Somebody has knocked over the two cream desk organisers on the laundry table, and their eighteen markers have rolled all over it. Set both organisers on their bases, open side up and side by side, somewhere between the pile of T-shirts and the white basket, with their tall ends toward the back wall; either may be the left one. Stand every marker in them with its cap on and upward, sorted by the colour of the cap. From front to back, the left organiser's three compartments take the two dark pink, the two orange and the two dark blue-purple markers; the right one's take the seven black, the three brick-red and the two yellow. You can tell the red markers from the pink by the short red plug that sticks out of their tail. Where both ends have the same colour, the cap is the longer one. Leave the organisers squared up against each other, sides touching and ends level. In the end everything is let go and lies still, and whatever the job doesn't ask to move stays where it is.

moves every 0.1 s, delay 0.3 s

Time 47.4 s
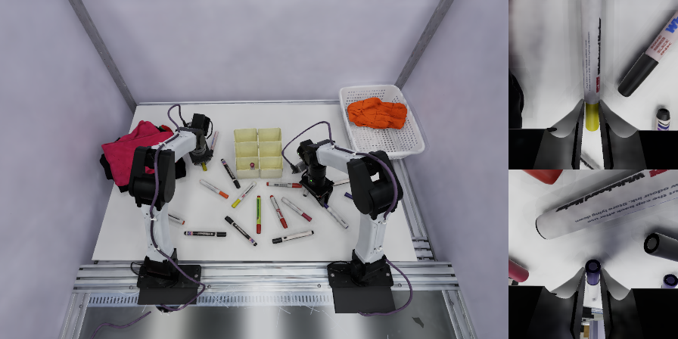C560 R559742354512598485578500562014 L443741399485592536592500539015

R476397515524500510490 L527449434504486500490
R469402513529500514490 L526482417502483499490
R465408516532500517490 L519511408498480500490
R459415525536501522490 L506527418497478500490
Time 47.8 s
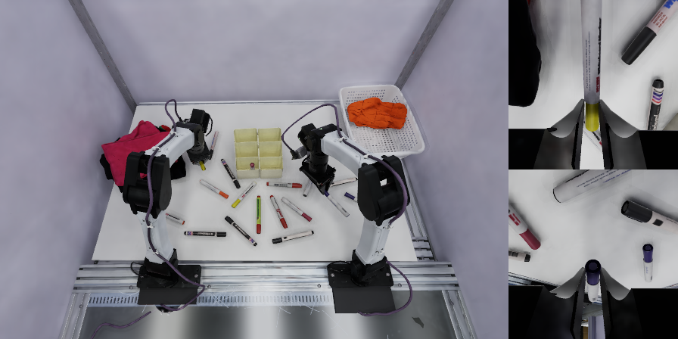C560 R555722361507600496578497563014 L445729391482592535590500544014

R453418532540501526490 L500528431500477500490
R444421542544501532490 L499524461503482500490
R436420551548500537490 L501521485506488499490
R428423559549499541490 L503515505507493499490
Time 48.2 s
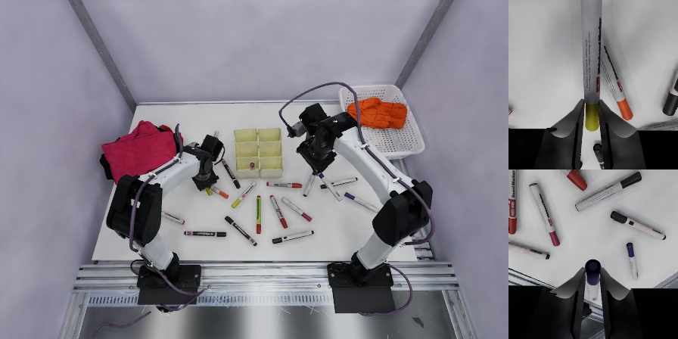C560 R546697365492596526577489563014 L451732363476593529582503557014

R423428563548497544490 L504514508506497499490
R417434568545496544490 L503509506503499500490
R412435571543496544490 L502505503
R410444572534497535490 L501502501
